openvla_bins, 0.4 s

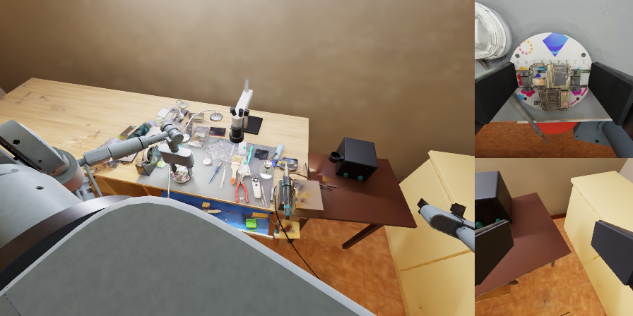R 707 182 728, 42 -16 89, 86 39 -34, 88. L -283 71 1064, -1 62 78, 96 21 -16, 81. Base. Head 32 52. Camera 911, 0 -62 -79

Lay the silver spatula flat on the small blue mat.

128 128 128 128 128 128 254 114 127 108 135 112 103 136 128 128 127 128 128
